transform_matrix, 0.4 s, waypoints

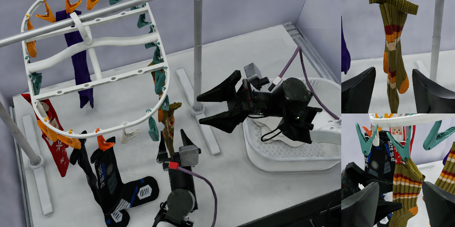R 303 52 356, 26 94 23, 96 -27 -1, 57. L 310 132 261, 93 -17 33, -17 -98 -3, 49. Camera -130 296 1097, 51 -18 -84, -34 -94 0
right matrix: -0.056 0.963 0.263 0.303 -0.220 -0.269 0.938 0.052 0.974 -0.005 0.227 0.356; gripper: 0.057
left matrix: -0.325 -0.171 0.930 0.310 0.029 -0.985 -0.171 0.132 0.945 -0.029 0.325 0.261; gripper: 0.049

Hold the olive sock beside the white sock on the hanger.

right matrix: -0.053 0.960 0.275 0.303 -0.213 -0.280 0.936 0.053 0.976 -0.009 0.220 0.357; gripper: 0.058
left matrix: -0.381 -0.185 0.906 0.327 0.067 -0.983 -0.173 0.126 0.922 -0.005 0.387 0.281; gripper: 0.050
